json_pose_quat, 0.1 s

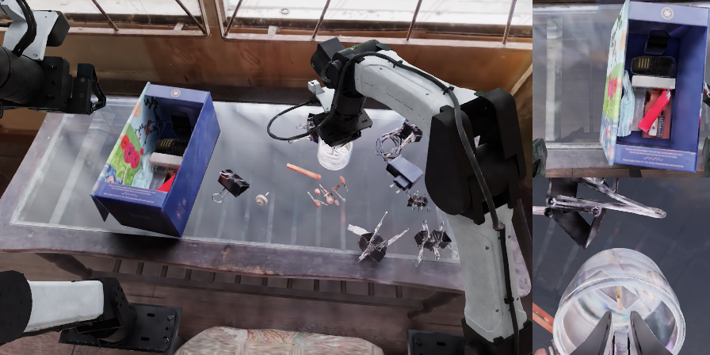R 402 -73 51, 6 4 -100, 48 -88 0, 12. L 270 353 318, 48 -1 -88, -1 -100 0, 98. Camera -77 1 728, 49 9 -87, 10 -99 -5
{"right": {"position": [0.402, -0.073, 0.051], "rotation": [0.010, -0.969, -0.246, -0.033], "gripper": 0.012}, "left": {"position": [0.270, 0.353, 0.318], "rotation": [0.002, 0.969, -0.002, 0.245], "gripper": 0.098}}

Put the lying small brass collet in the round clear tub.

{"right": {"position": [0.397, -0.076, 0.113], "rotation": [0.011, -0.968, -0.246, -0.039], "gripper": 0.011}}
